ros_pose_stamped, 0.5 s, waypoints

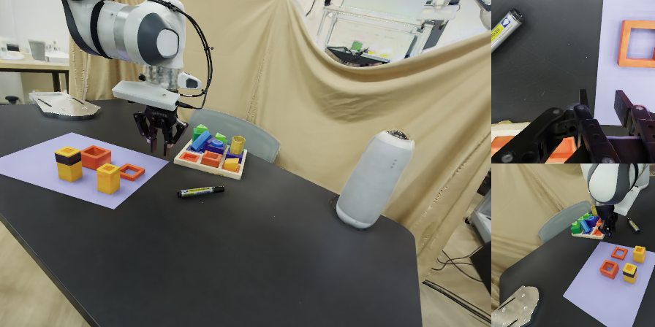R 568 156 72, 3 -2 -100, -43 90 -3, 33. Camera 174 -325 372, 79 44 -43, 56 -79 23
pose: {position: {x: 0.5676, y: 0.1564, z: 0.0720}, orientation: {x: -0.223, y: 0.975, z: -0.014, w: 0.013}}
gripper: {position: 0.0327}

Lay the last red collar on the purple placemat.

pose: {position: {x: 0.7012, y: 0.1237, z: 0.0780}, orientation: {x: -0.268, y: 0.963, z: 0.000, w: 0.000}}
gripper: {position: 0.0325}
